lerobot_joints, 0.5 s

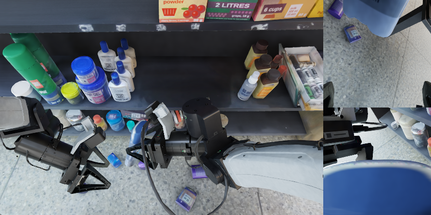R joints 33 95 28 35 -44 10, 239 63 89, 14 92 -38, 80 -33 -51, 58. L joints 13 104 45 -65 47 81, 180 145 49, -21 -80 -57, -72 -27 64, 89. Camera 54 4 554, 53 0 -85, 0 -100 0
{"right_j1.pos": 32.9, "right_j2.pos": 94.6, "right_j3.pos": 28.0, "right_j4.pos": 35.2, "right_j5.pos": -44.0, "right_j6.pos": 9.9, "right_grip.pos": 59, "left_j1.pos": 13.3, "left_j2.pos": 103.9, "left_j3.pos": 44.9, "left_j4.pos": -64.7, "left_j5.pos": 46.9, "left_j6.pos": 81.4, "left_grip.pos": 91}

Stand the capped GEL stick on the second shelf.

{"right_j1.pos": 33.0, "right_j2.pos": 91.2, "right_j3.pos": 33.8, "right_j4.pos": 25.4, "right_j5.pos": -24.8, "right_j6.pos": 11.0, "right_grip.pos": 17, "left_j1.pos": 20.3, "left_j2.pos": 102.6, "left_j3.pos": 36.2, "left_j4.pos": -44.9, "left_j5.pos": 34.7, "left_j6.pos": 69.1, "left_grip.pos": 91}
